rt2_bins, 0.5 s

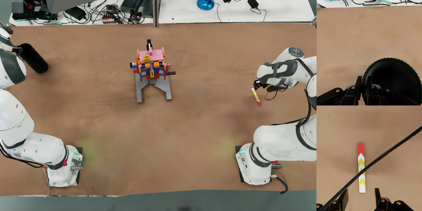R 400 -621 84, 0 0 -100, -22 98 0, 50. L 607 834 196, 49 3 -87, 2 -100 -2, 9. Camera -177 3 1172, 39 0 -92, -1 -100 0

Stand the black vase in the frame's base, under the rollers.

0 128 128 128 128 128 128 105 128 128 130 128 128 128 254
